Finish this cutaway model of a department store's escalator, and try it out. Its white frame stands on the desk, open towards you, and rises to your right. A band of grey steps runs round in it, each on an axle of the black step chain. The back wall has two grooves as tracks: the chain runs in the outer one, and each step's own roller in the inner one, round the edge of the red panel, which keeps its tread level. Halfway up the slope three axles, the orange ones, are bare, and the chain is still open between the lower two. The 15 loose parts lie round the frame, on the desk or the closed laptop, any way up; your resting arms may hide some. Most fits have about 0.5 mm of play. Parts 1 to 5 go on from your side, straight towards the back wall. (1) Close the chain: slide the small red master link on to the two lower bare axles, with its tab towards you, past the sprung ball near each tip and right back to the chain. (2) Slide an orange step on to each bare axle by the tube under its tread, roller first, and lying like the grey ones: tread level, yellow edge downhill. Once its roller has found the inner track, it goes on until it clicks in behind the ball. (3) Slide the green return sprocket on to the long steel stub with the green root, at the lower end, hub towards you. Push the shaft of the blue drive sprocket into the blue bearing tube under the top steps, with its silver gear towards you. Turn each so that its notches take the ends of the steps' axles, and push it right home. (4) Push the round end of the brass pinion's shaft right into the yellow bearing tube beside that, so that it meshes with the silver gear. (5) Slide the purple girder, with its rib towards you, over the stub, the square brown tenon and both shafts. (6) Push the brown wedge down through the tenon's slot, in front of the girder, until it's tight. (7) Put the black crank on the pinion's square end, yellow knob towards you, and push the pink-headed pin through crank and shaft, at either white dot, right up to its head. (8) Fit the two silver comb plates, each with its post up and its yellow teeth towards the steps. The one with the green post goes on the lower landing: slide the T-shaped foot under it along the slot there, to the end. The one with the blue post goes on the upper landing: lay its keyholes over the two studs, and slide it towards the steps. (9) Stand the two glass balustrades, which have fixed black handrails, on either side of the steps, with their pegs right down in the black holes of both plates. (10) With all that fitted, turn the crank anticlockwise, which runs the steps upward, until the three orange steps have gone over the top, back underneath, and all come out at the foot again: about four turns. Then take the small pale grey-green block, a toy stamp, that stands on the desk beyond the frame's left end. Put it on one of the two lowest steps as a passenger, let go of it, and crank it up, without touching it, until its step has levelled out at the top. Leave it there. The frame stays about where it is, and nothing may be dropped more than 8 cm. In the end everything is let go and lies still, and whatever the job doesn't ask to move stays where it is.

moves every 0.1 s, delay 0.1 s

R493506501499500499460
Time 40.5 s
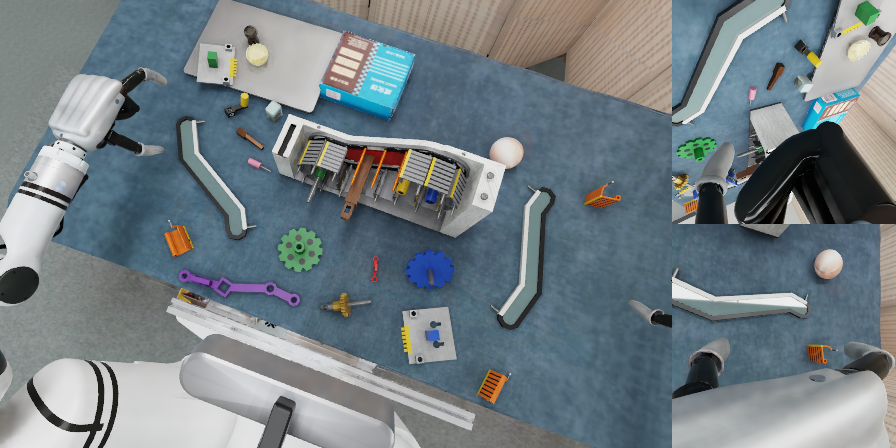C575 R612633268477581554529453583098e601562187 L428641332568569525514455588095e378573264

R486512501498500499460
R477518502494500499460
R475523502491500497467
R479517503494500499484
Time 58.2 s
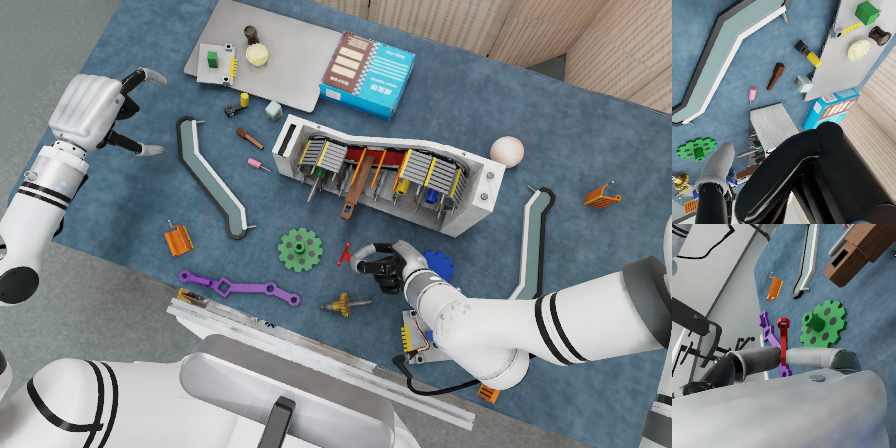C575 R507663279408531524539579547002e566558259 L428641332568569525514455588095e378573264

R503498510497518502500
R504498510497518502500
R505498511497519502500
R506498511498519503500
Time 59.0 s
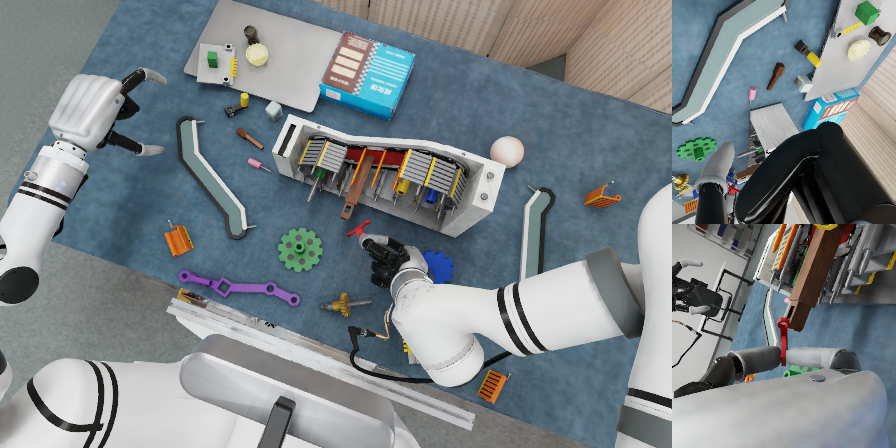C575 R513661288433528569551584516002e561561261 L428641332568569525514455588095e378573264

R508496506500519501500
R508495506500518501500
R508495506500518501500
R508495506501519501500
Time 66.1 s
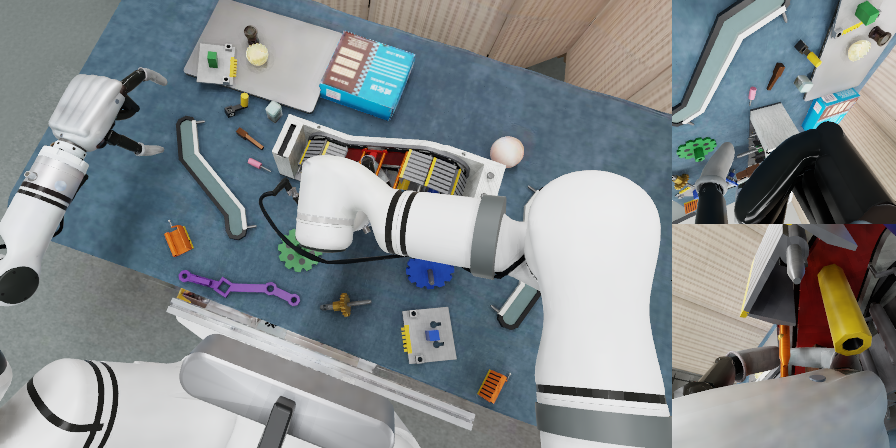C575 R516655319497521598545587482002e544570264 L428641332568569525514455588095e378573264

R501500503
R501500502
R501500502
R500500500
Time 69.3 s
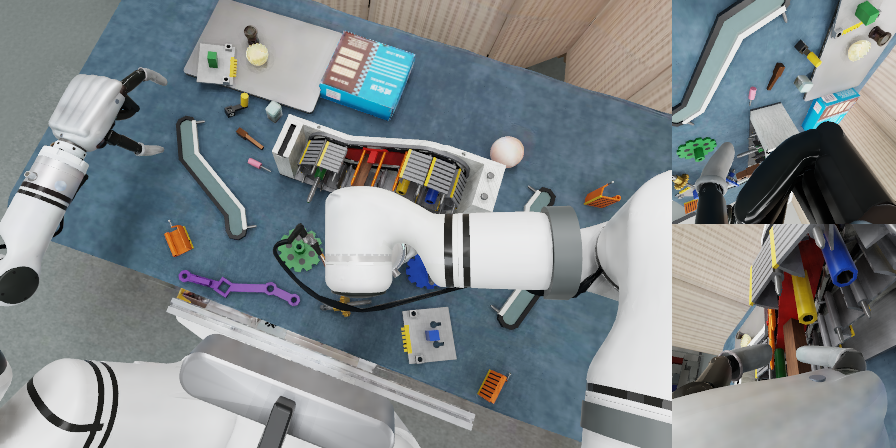C575 R523650296488541591550581470020e557564262 L428641332568569525514455588095e378573264

R520492475490495499500
R521494475490496499500
R521495473488495499500
R521495475489495499500
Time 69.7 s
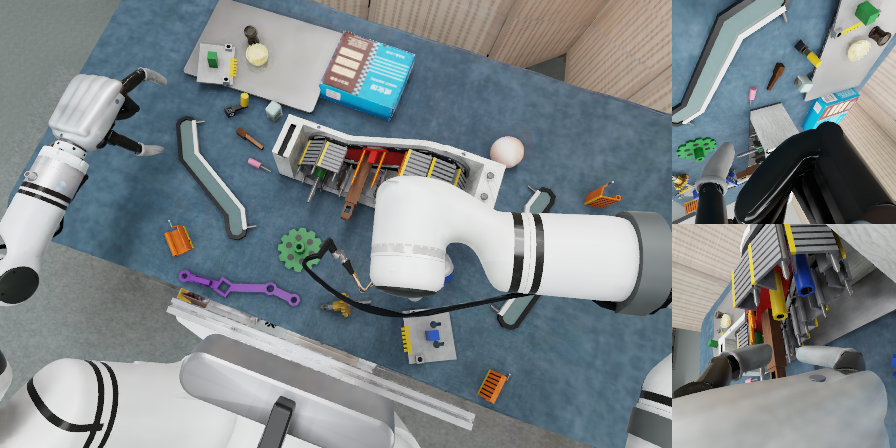C575 R531647285481555581554575462020e566559259 L428641332568569525514455588095e378573264

R520496475490495499500
R522498473489495499500
R520498474489496499500
R520498474490496499500
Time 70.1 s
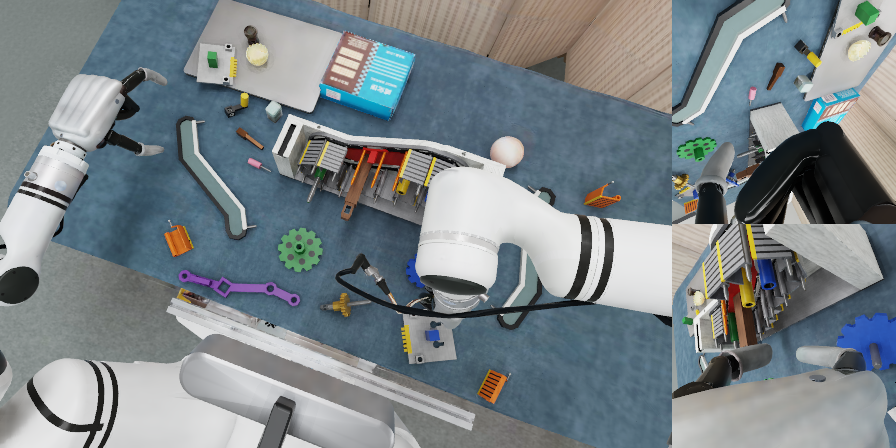C575 R540646275477568570559567455020e574557254 L428641332568569525514455588095e378573264

R521499473489494499500
R521499475489495499500
R521500475489495499500
R522502473489495499500
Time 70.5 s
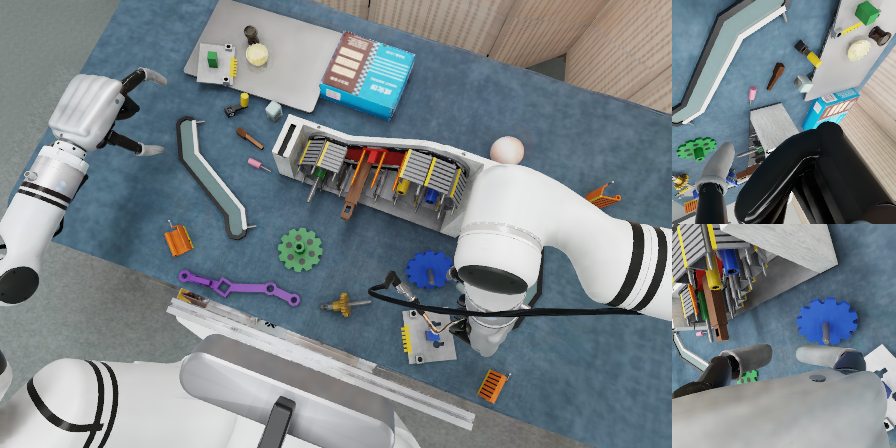C575 R548646264471578555564559451020e579556250 L428641332568569525514455588095e378573264

R521502474490496498500
R520504474489495498500
R521506473488494499500
R521507474489496498500
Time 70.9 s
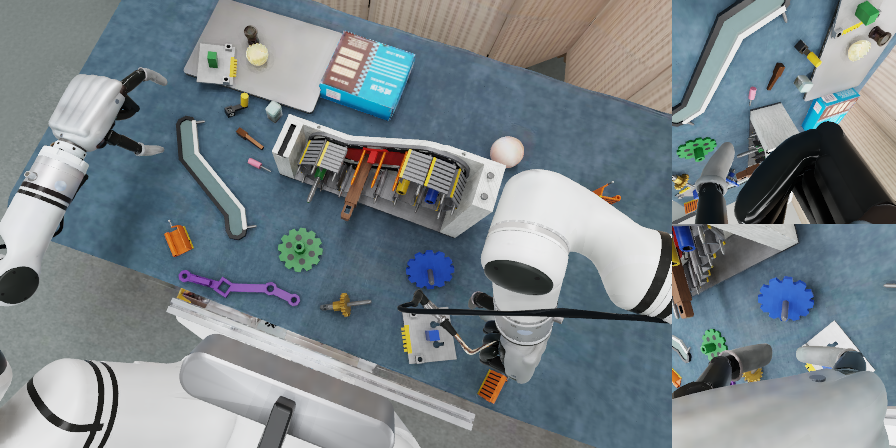C575 R556648253469587539570549447020e583557247 L428641332568569525514455588095e378573264

R521510475490496498500
R521513474490494499500
R521514474489495498500
R519517476490495498500
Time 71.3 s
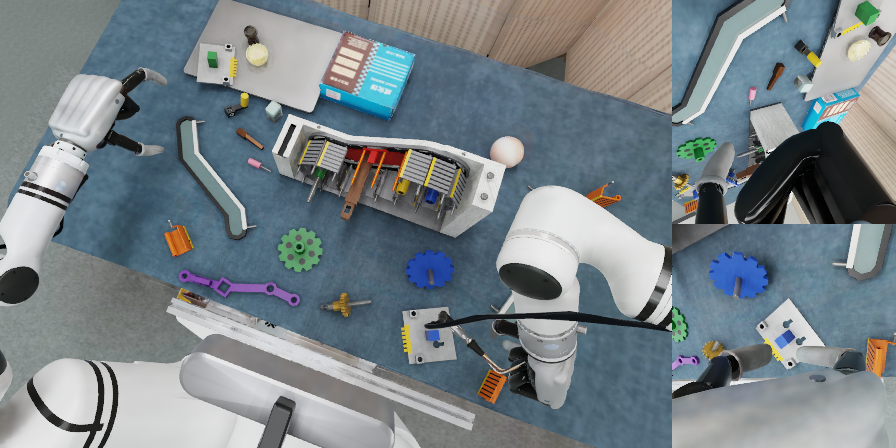C575 R565653243469592523575539446020e586561244 L428641332568569525514455588095e378573264

R517521478491495499500
R515520479491496499500
R511514486494498499500
R508512490496498499500
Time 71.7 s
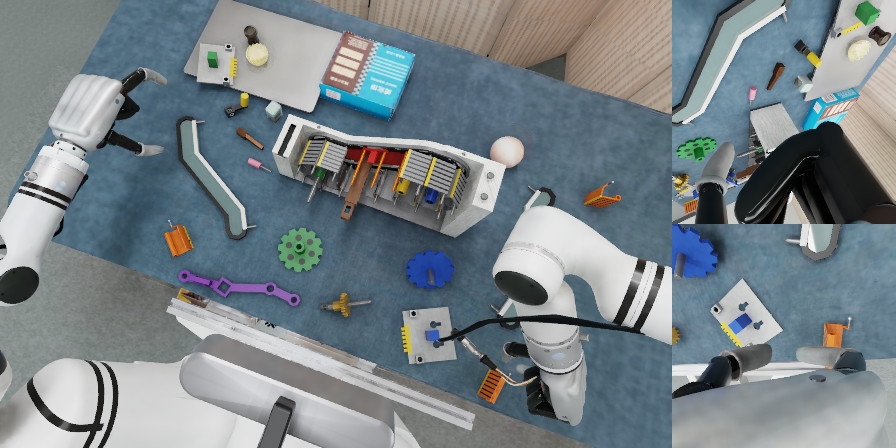C575 R570659236469594511578532446020e587566243 L428641332568569525514455588095e378573264

R508512491496498499500
R506512491496498500500
R505510493497498500500
R504508495
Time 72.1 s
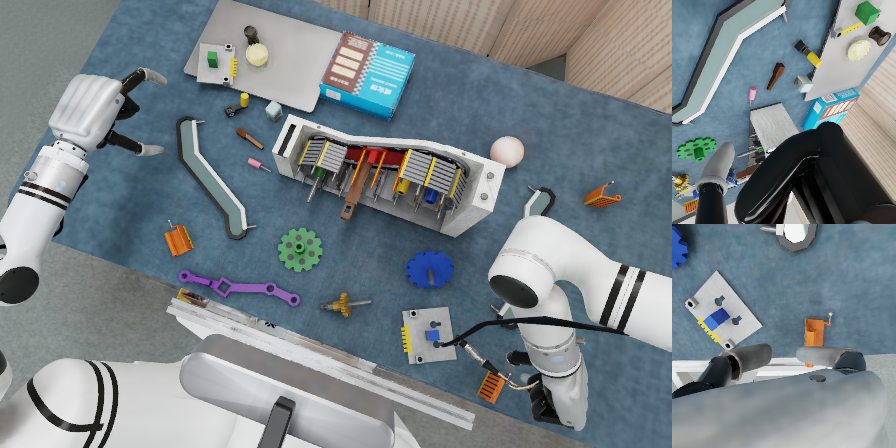C575 R573664232469595504580528447020e587570243 L428641332568569525514455588095e378573264

R504506496498499499500
R504505496
R504505496498499500500
R504506495
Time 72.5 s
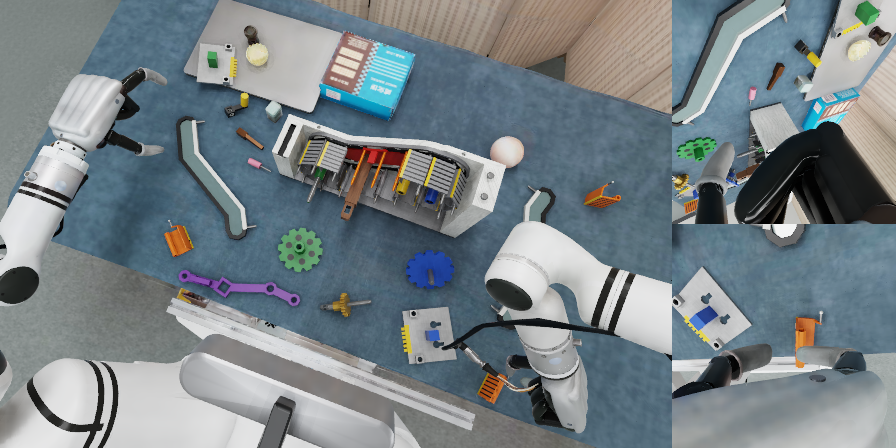C575 R575667230470595502581526447020e587572243 L428641332568569525514455588095e378573264

R503505497499499500500
R502502499
R501501500
hold
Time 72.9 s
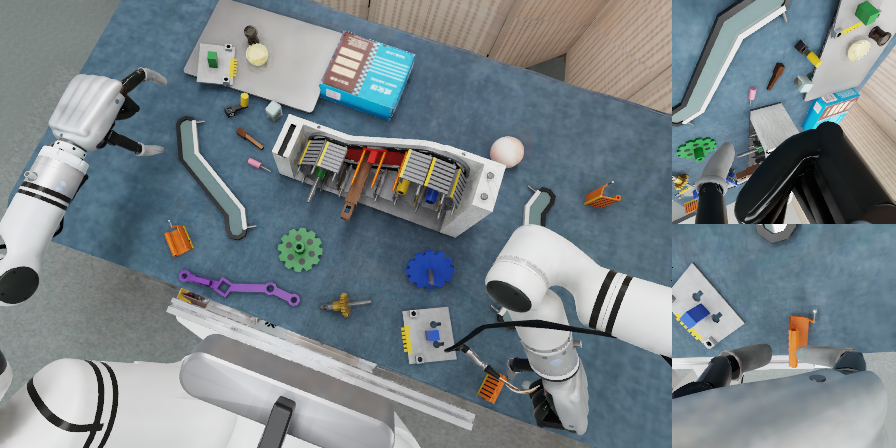C575 R575668229470595500581526447020e587574242 L428641332568569525514455588095e378573264

hold
R501510498499499499500
R500518495
R499518495498499500500
R498514497
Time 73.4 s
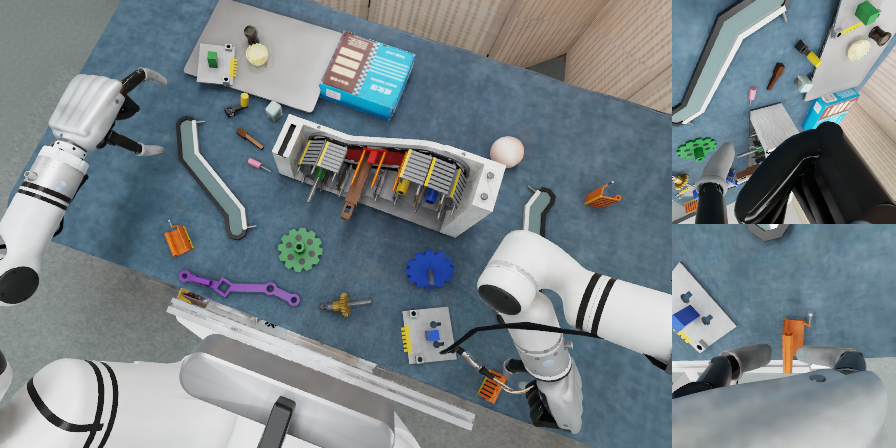C575 R575673228470595498582525448021e585577243 L428641332568569525514455588095e378573264

R497512499
R497510499
R498507500
R498506500
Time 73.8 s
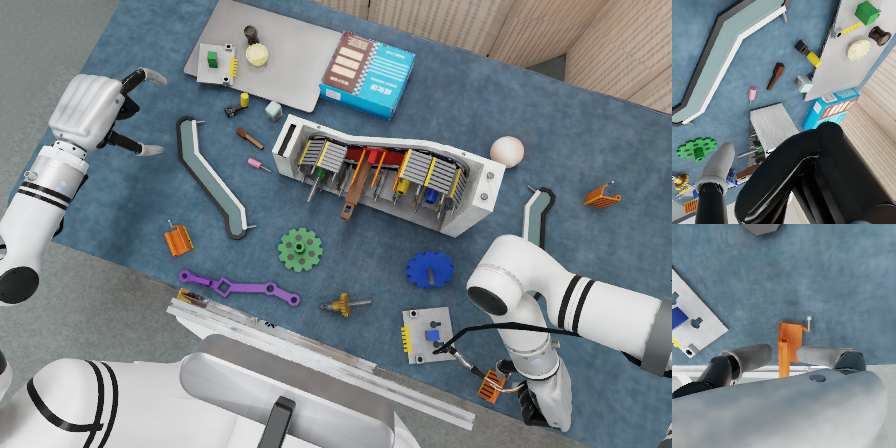C575 R574677228470595498582524448021e584581243 L428641332568569525514455588095e378573264

R498507500
R499507500
R499505500500500500494
R499503500500500500494
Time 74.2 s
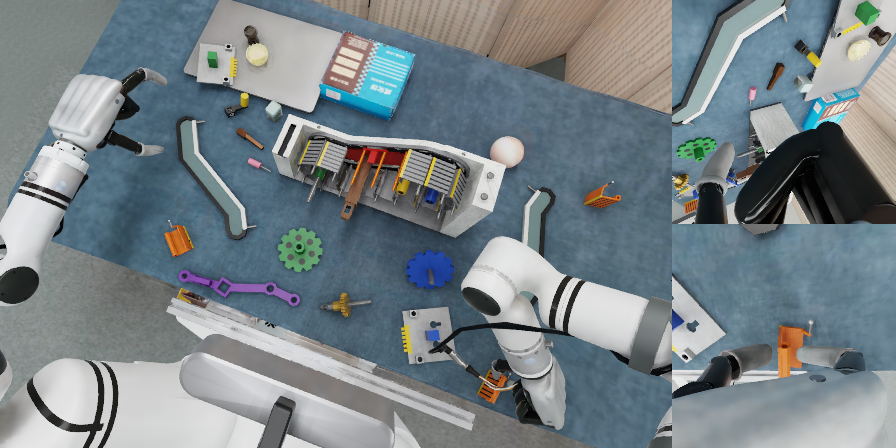C575 R573679228470596498582524448021e583583243 L428641332568569525514455588095e378573264

R499502500500499500491
R500502500500499500493
R500502500500500500487
R500501500500500500489
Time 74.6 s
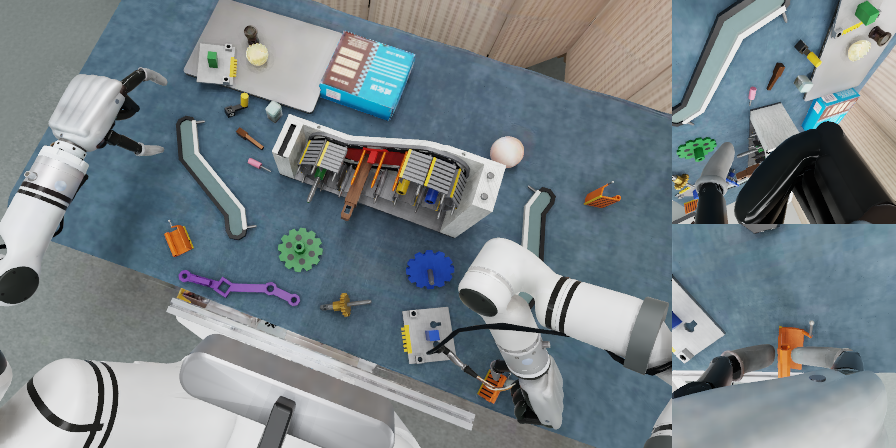C575 R573680228470596498582524448009e582584243 L428641332568569525514455588095e378573264

R500500500500500500495
R500500500500500500495
R500500500500500500495
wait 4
L509497501503502502460
L518495501507504503460
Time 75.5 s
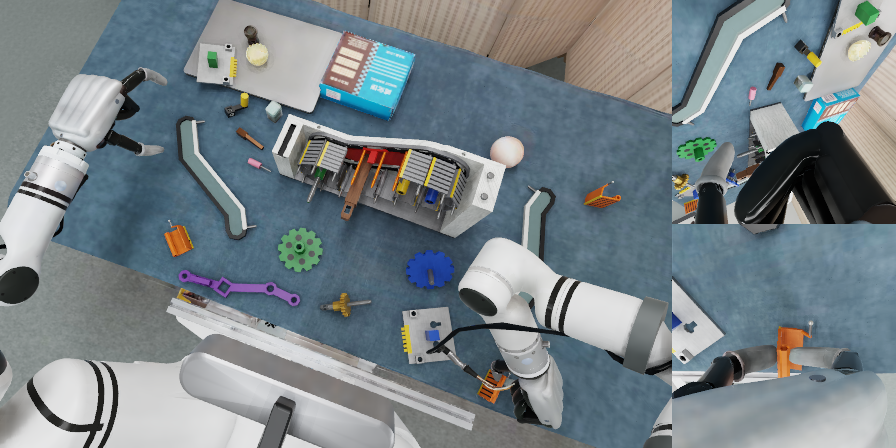C575 R573680228470596498582524448009e582584243 L428641332567570525515454588073e379574265

L530490501510506503485
L534489502512507504500
L526491502508505502500
L525492500508505503500
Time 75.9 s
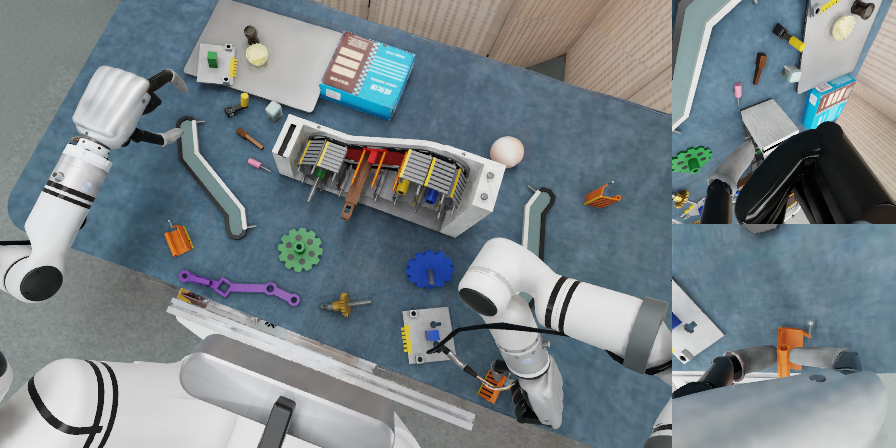C575 R573680228470596498582524448009e582584243 L440638333565570529525444579055e381579267

L530490500511506505500
L527491499509506503500
L526491497509506503500
L530489494512506505500
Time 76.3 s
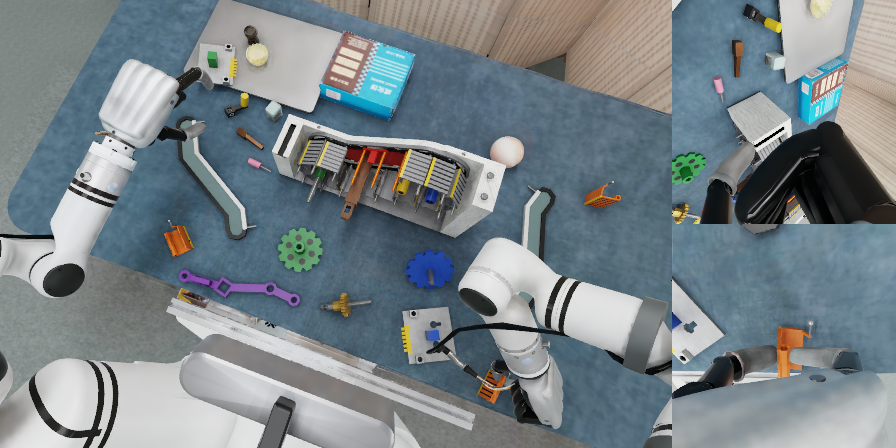C575 R573680228470596498582524448009e582584243 L449634333562571534536437569055e384582270

L525491494509505503500
L523491492509506503500
L527490490512507505500
L523492490509506503500
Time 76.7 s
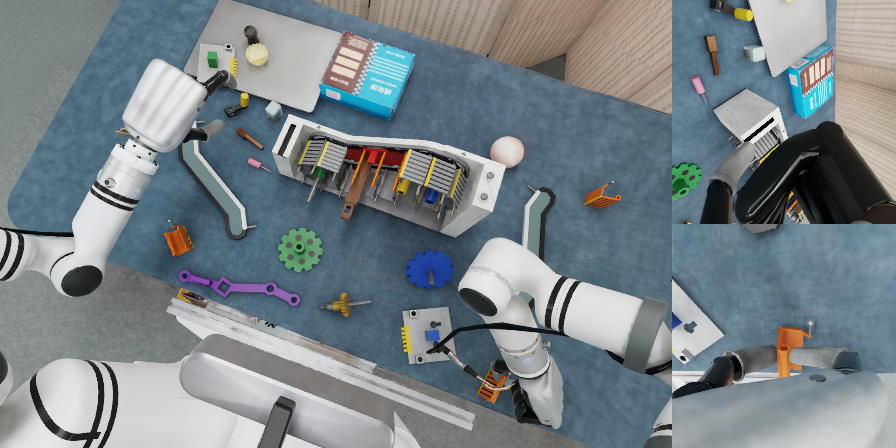C575 R573680228470596498582524448009e583583243 L461630330559570540546430554055e387586272

R500491500 L522492489508505503500
R500481500 L526490487512506505500
R501484500 L523492488508506503500
R498481508501500502496 L520493488508506503500
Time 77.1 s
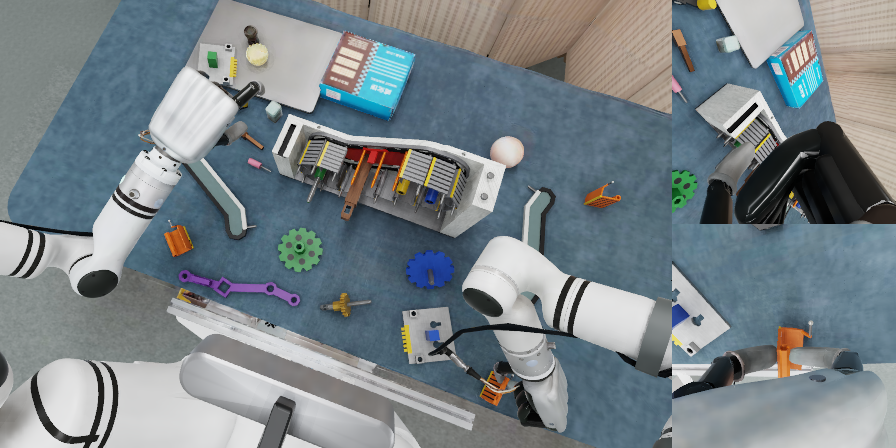C575 R573675227470595498582524448009e584580243 L470627326558568544554427541055e390589274

R493472514502501505496 L523492486510506505500
R494474515502501504496 L522493486509506504500
R493478518503501505496 L520493487507506503500
R489478523504501508496 L520493486508505504500
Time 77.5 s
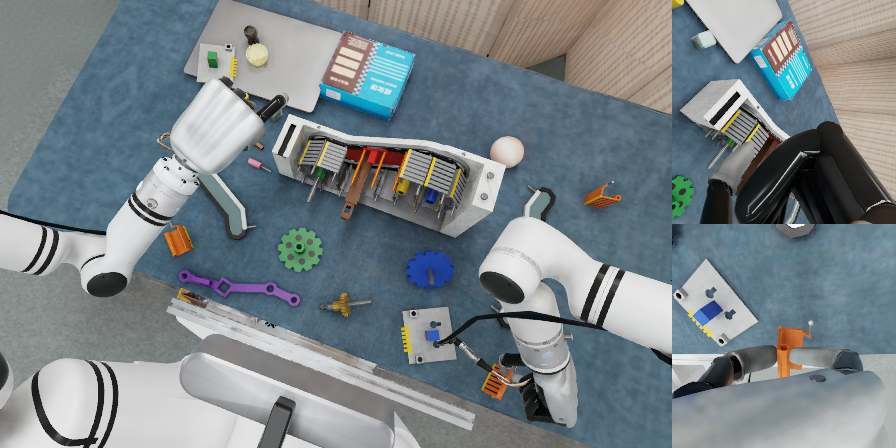C575 R570666233463593500579531448009e586573243 L478624322557566549562426528055e392590277

R488476527504502509496 L522492485509506504500
R492484518503502506496 L515496489505505502500
R493485518503502505496 L514495489506504502500
R489481522503501508496 L518494486508504504500
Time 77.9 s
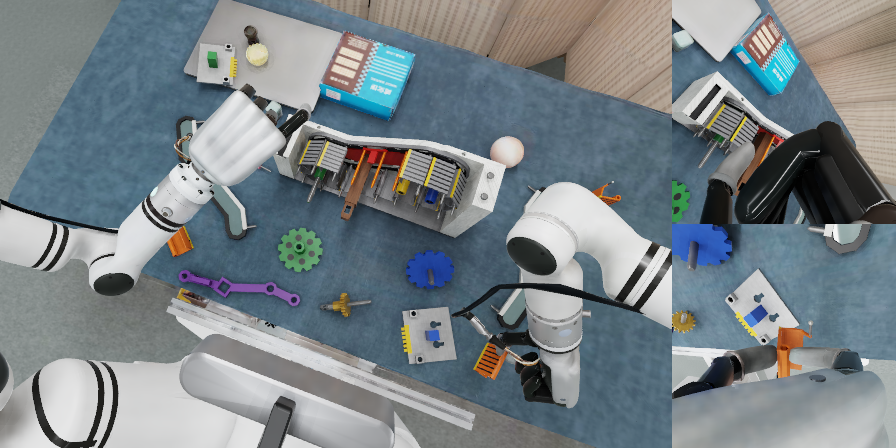C575 R565659241453588505574542448009e588567242 L484621318556564553567427516055e395590279

R488478528505501509496 L522492483508506504500
R492485518503501505496 L514495489505505503500
R492485518503502505496 L514495488506504503500
R488480522504501508496 L517494485508505504500
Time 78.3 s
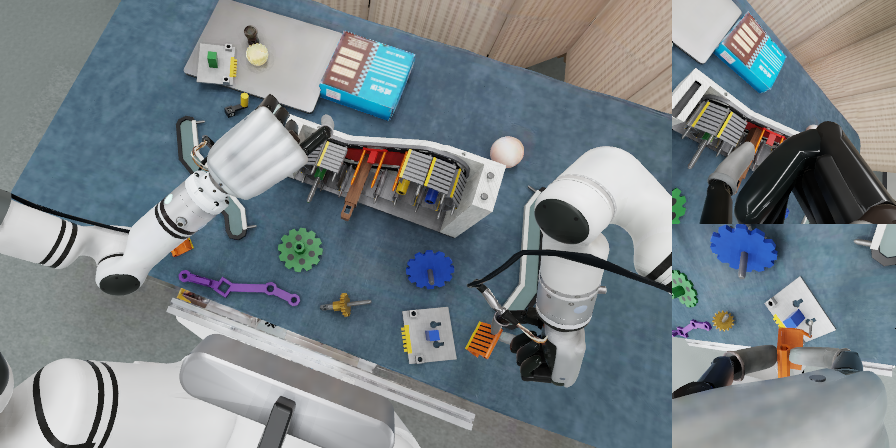C575 R561652249444583509569551449009e588563242 L491619313556561556572431504055e397590281

R488477528505502509496 L521492481508506504500
R492485518503501506496 L513495488506504502500
R492485518503501505496 L513495486506505502500
R489480522504501508496 L516494483508505504500
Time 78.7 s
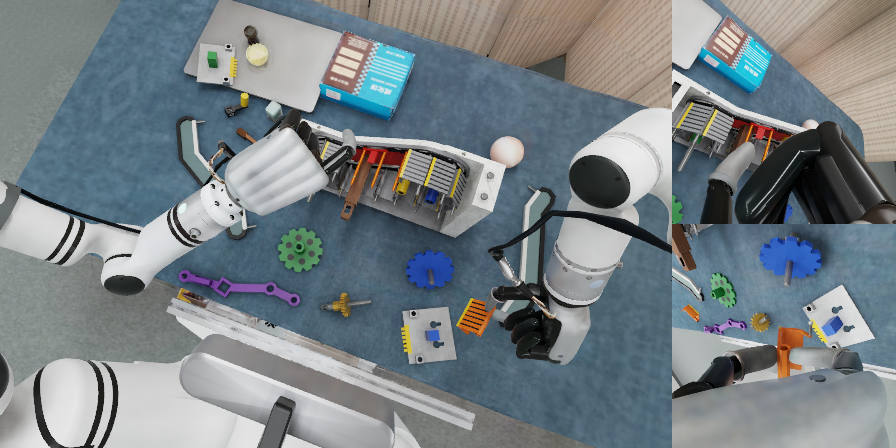C575 R556645257436576513562561450009e588560242 L498616308556558558575435493055e399590283

R487477527505502509496 L520492478509506504500
R492485517503501505496 L512495486505504503500
R491485518503501506496 L512495484505504503500
R488480523504501508496 L514493481508505504500
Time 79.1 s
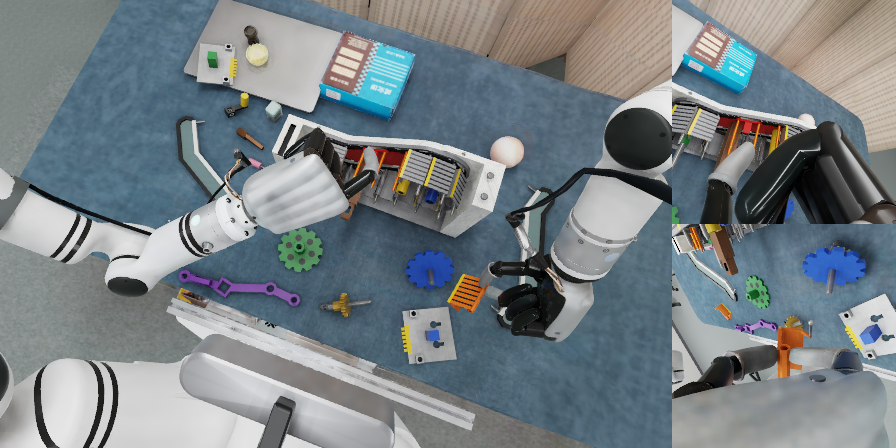C575 R552638266429568517554569452009e587557243 L504614301557556561578440482055e401589285

R486477527505501509496e494488505 L518492476509506504500
R491485517503501506496e496489503 L511494484506504502500
R492485518504502505496 L511494481505504502500
R489480522505501507496 L513493475508505504500
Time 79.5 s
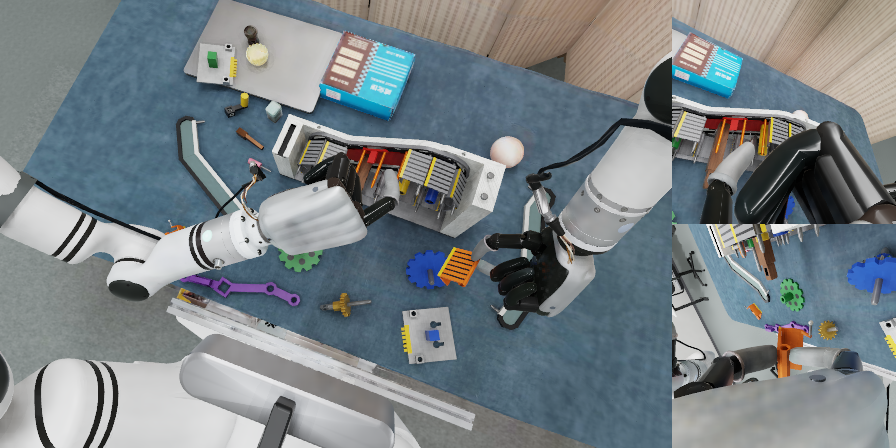C575 R547631274423559522546577455009e585554244 L509611293558552563580447471055e403589286

R486477527506501509496 L516492470508506504500
R491485517503500506496 L510495481505504503500
R491486517503500505496 L511495479505504503500
R489483519504501506496 L513493476508504504500
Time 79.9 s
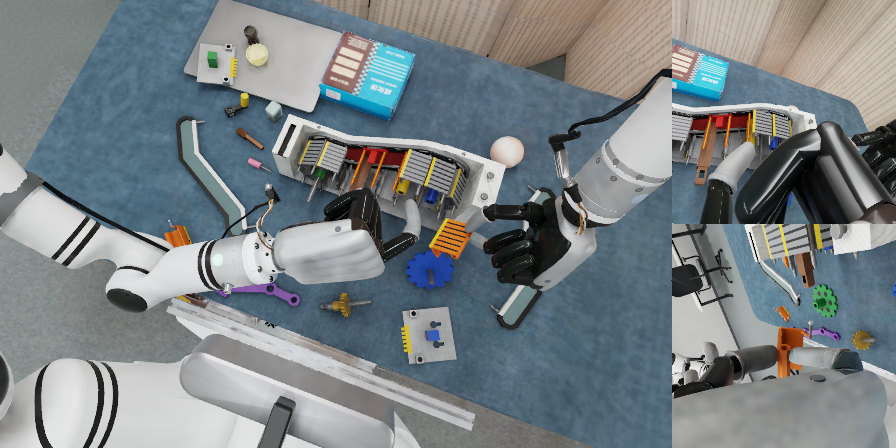C575 R543624282417550526538583459009e583553246 L515609284558548565581456461055e405589288

R488482520504501507496 L514493474507505503500
R492488512503500505496 L509496484504504502500
R493491510502500503496 L504499493
R493491510502500503496
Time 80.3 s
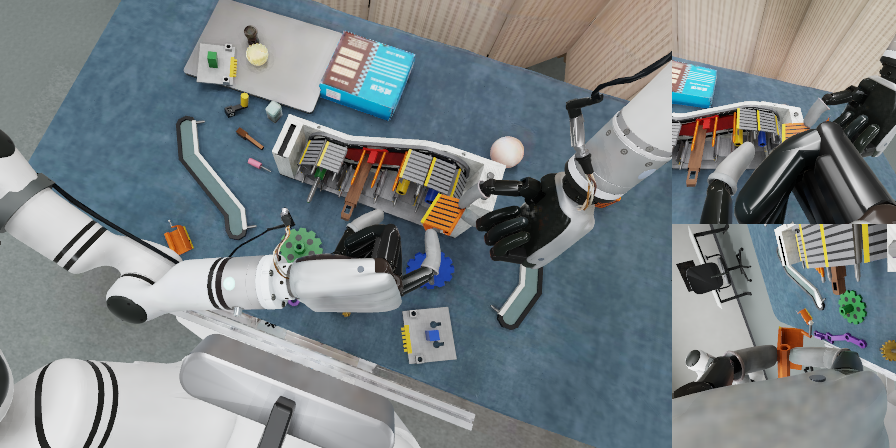C575 R540619288414543529531587463009e581553248 L519607277560546565580461454055e407589288

R493491510502500504496
R495492508502500503496
R496495505e497493501
R496495504501500502496
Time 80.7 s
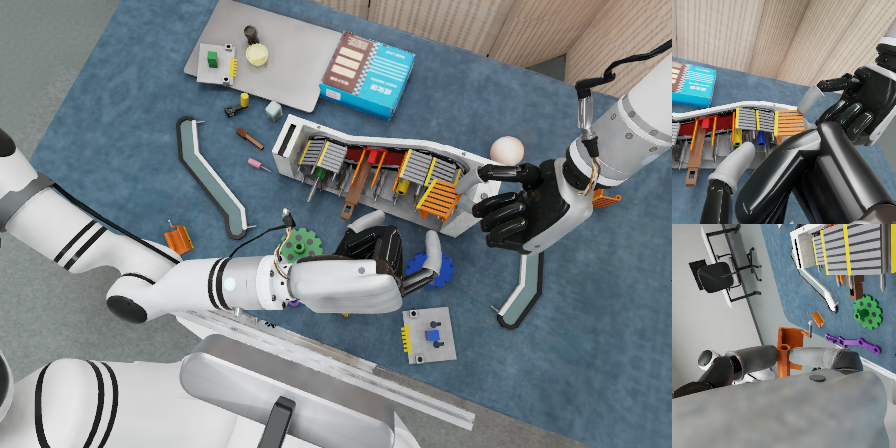C575 R538616291413539530528589464009e579552249 L519607277560546565580461454055e407589288

R497495506
R497494506502500502496
R496495505
R497496505
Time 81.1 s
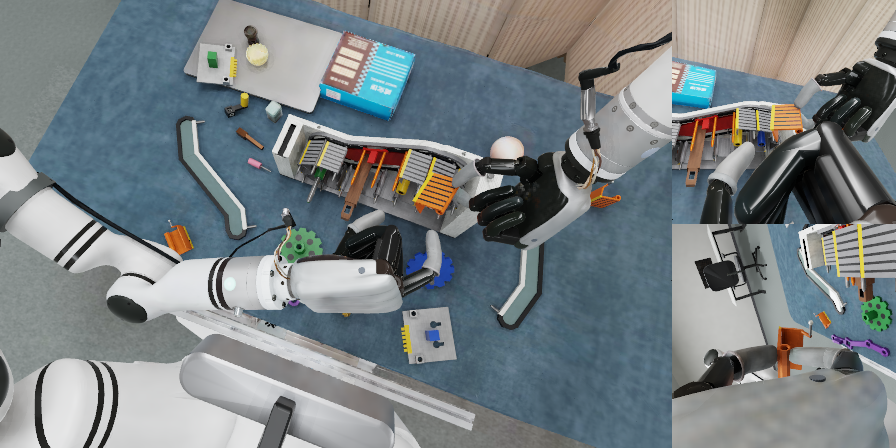C575 R537614293412536531525590466009e578551250 L519607277560546565580461453055e407589289

R498498502
hold
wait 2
L507505509500499500500
L514510516
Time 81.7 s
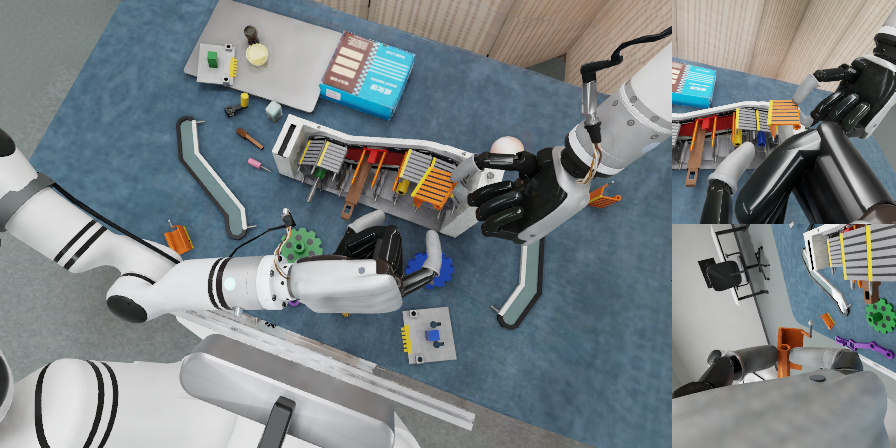C575 R536614294412536531525591466009e578551251 L520607278560546565580461454055e408589289

L511508512
L510505509
L510505509
L509505509
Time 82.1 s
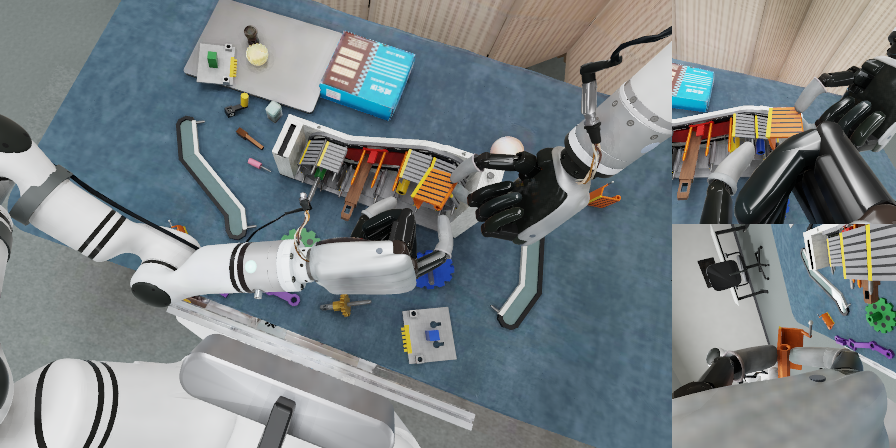C575 R536614294412536531525591466009e578551251 L524611284560546566580462454055e412590290

L505502505
L505503504
L505503504
L505503505
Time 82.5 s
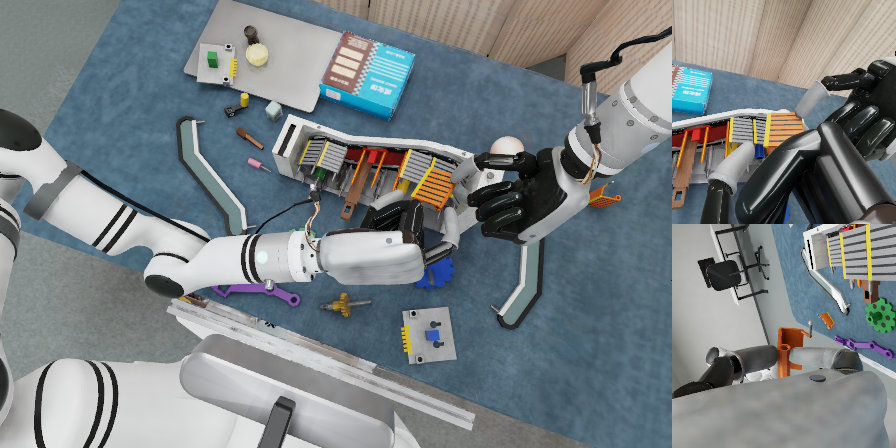C575 R536614294412536531525591466009e578551251 L526612286560546566580462454055e414590291

L505502504
L505502504
L505503504
L504503504
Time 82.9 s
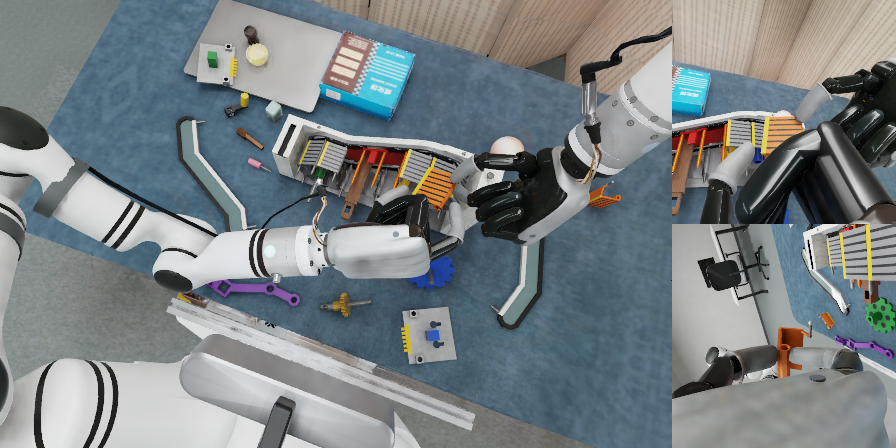C575 R536614294412536531525591466009e578551251 L528613287560546566580462454055e415591291

L502501502
hold
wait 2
L501500500499499499490
L501501501499499499490
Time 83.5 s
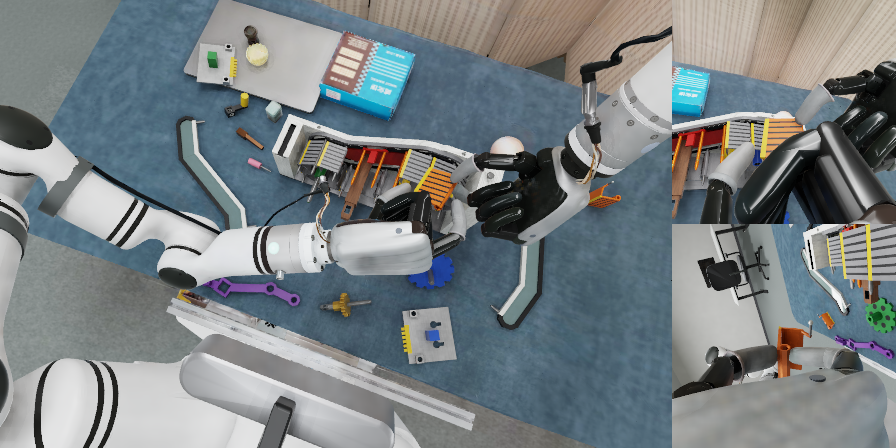C575 R536614294412536531525591466009e578551251 L529613288560546566580461454053e416591292

L501501501500500500490
L500501501500500500494
L500501501500500500460
L500500500500500500460
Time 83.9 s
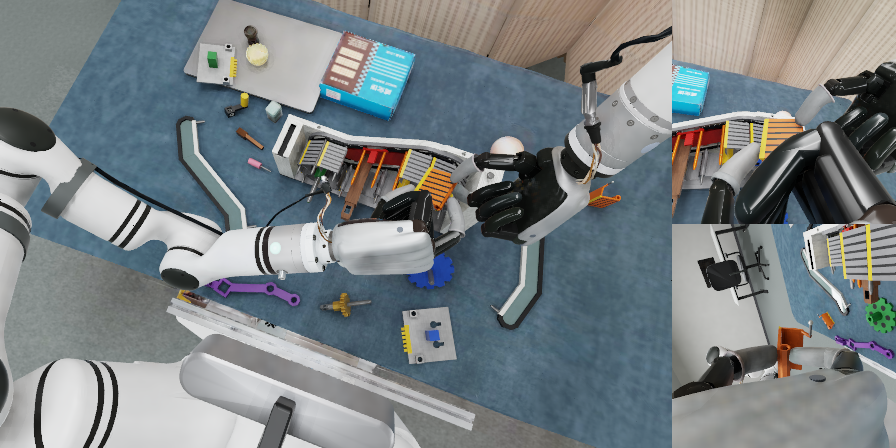C575 R536614294412536531525591466009e578551251 L529613288560546566580461455038e416591291

L500500500500500500466
L500500500500500500466
L500500500500500500466
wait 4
R500500500500500501526
R500500500500500501526
R500500500500501501514
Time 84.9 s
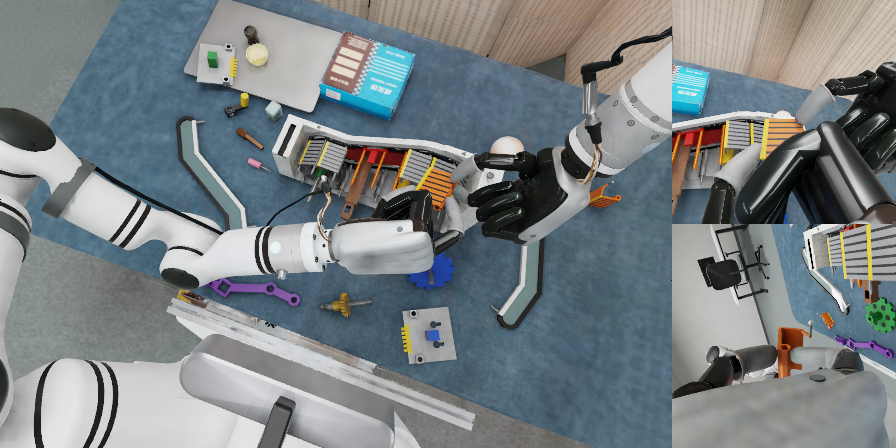C575 R536614294412536530525591466022e578551250 L529613288560546566580461455038e416591291

hold
hold
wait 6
R502497499
R504495498
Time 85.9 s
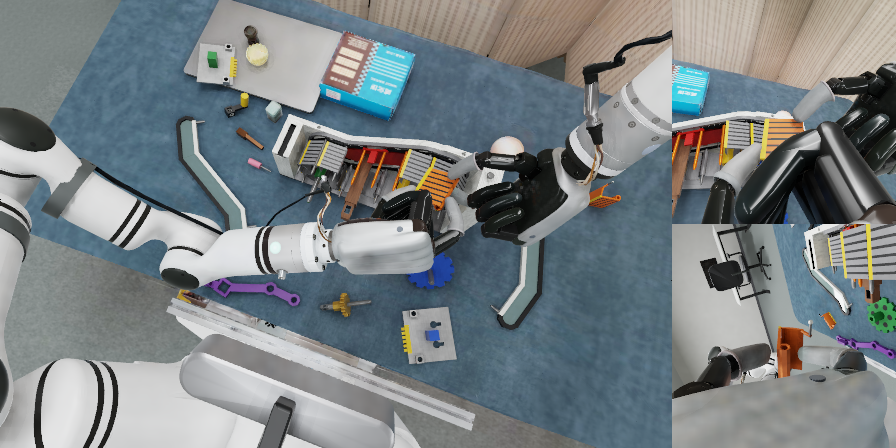C575 R536613294412535531524591466023e578551250 L529613288560546566580461455038e416591291

R508492496
R510490494
R513488493
R514486492
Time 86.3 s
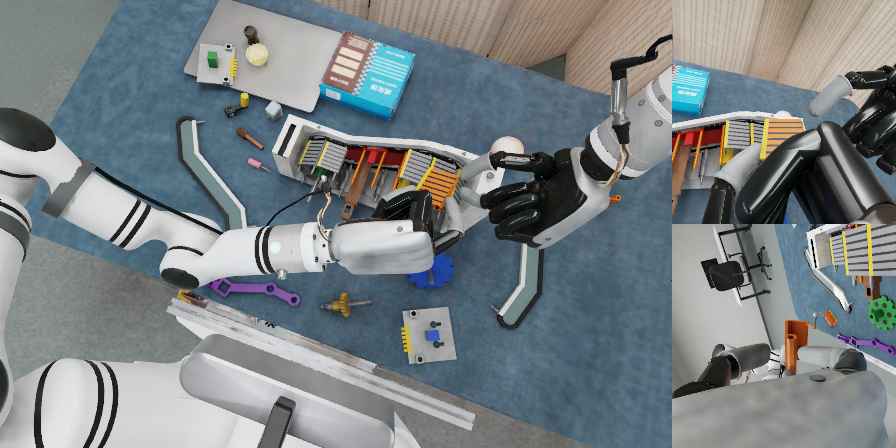C575 R540610292412535531524591466023e580549248 L529613288560546566580461455038e416591291

R514486493
R513486493
R508492496
R503498499e499494498
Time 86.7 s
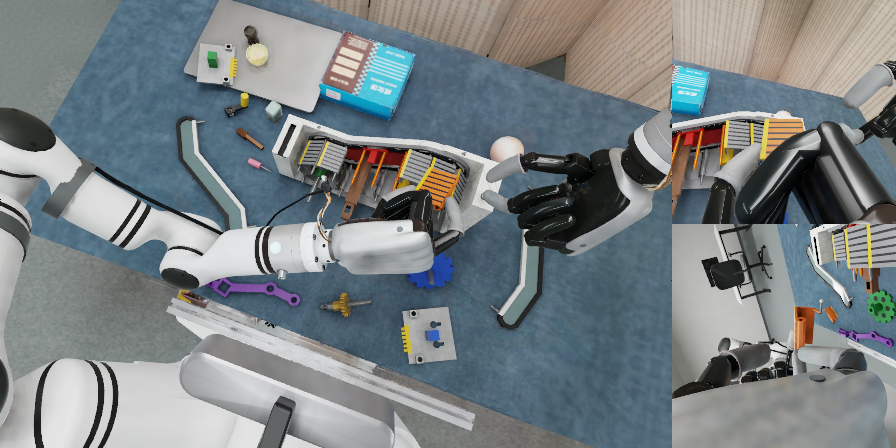C575 R545605289412535531524591466023e581546246 L529613288560546566580461455038e416591291

Re499495499
hold
hold
hold
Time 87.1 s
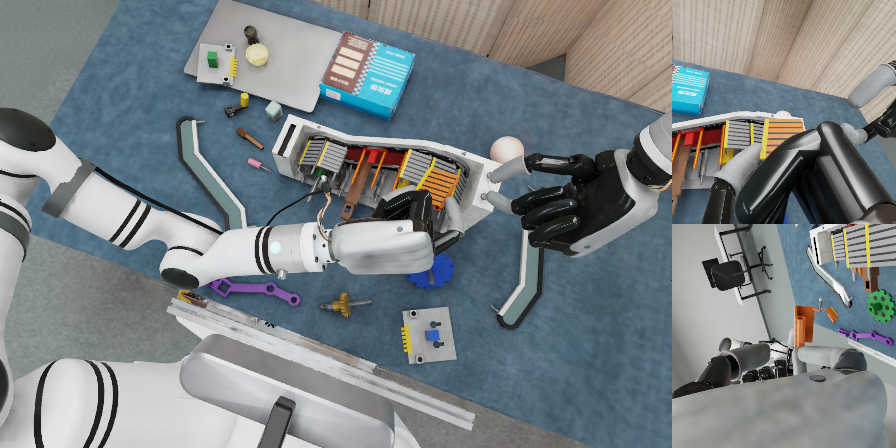C575 R545605289412535531524591466023e581545246 L529613288560546566580461455038e416591291

hold
hold
R506502497502498498500 L495508501502498501490
R511503494503497496500 L489516503504497502490
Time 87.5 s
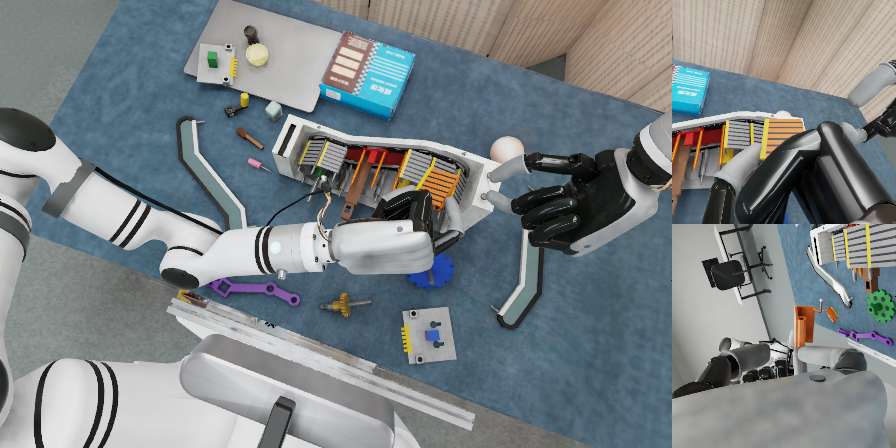C575 R546605289411535530525591467023e582545245 L528614289559545567581462455038e415592291

R515515493505496493500 L483525503504497504490
R515525493507494491500 L480527504506496505490
R512523495506494493500 L483523503505497505490
R511520497506495493500 L483523503504497504490
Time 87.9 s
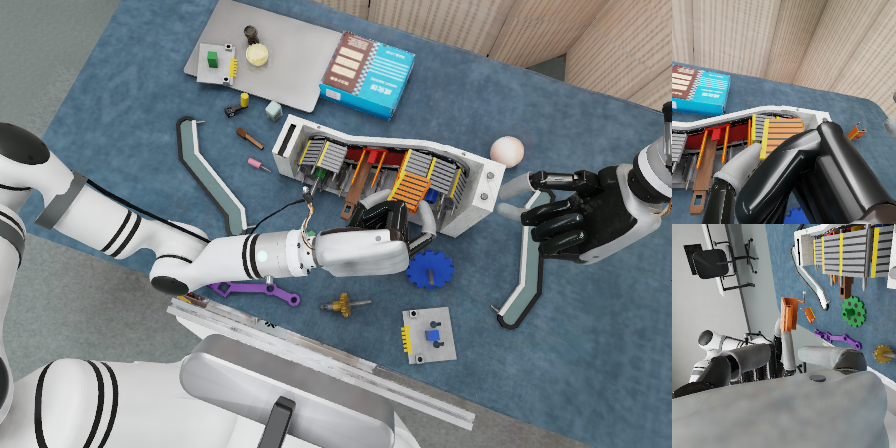C575 R551612287413542527536590477023e586544239 L521624290553545572585471456038e412595288

R512522497507494492500 L480526504506496504490
R513523497508494492500 L478530504506496506490
R508514498505497495500 L487517502503498503490
R509513498504496495500 L488517502504498503490
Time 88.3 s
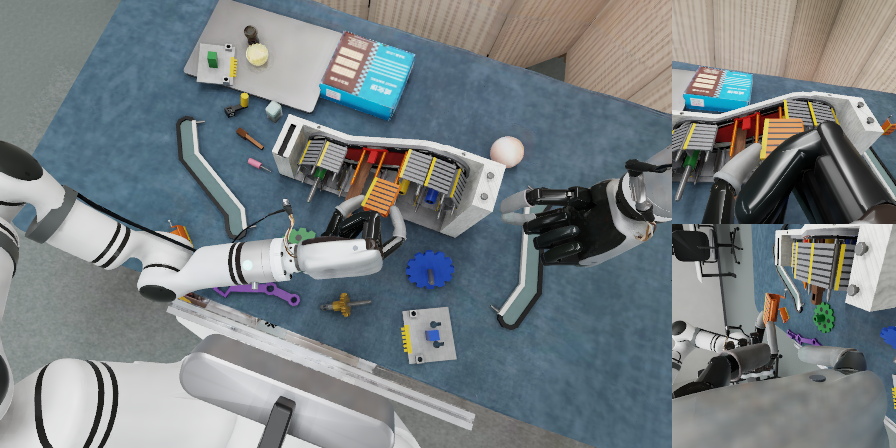C575 R555620286415547525546588489024e590544234 L513634292546542578589480459038e409597284

R513517498506494493500 L483523503506497504490
R517521497507494492500 L478531503506497506490
R510512498504497495500 L487517501503498503490
R513513498505496494500 L488517501504498503490
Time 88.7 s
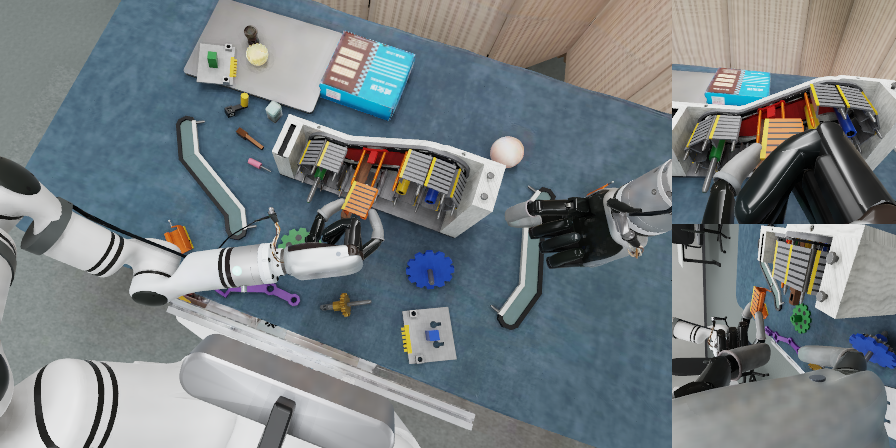C575 R560627285418553522554584499024e593544231 L507643293540540582591488461038e407600281

R518518498508493491500 L484523503506498504490
R517517497506495492500 L484523502504498505490
R519516498507494491500 L487517502503498503490
R525519499510491489500 L487518502504499503490
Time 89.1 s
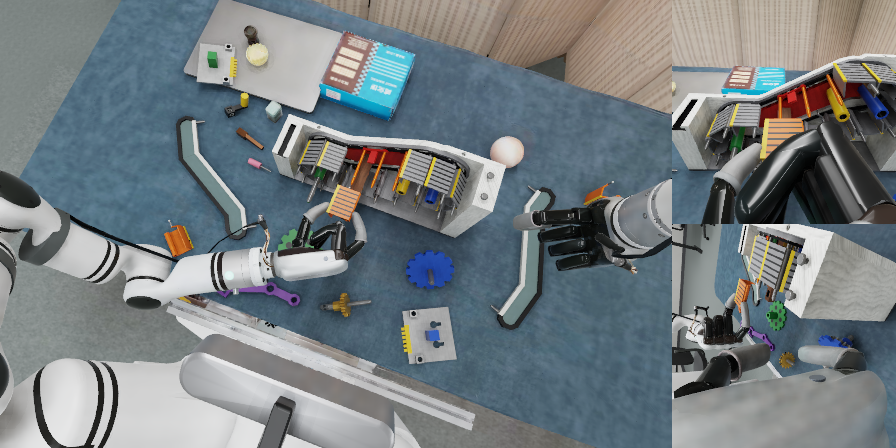C575 R566633285423560521563577514024e595544226 L501651294536536586593496463038e406602279

R529519497510490487500 L492517503503499503490
R528517498510491487500 L498513504
R526514498511490488500 L501507502
R526513497511490488500 L501502500
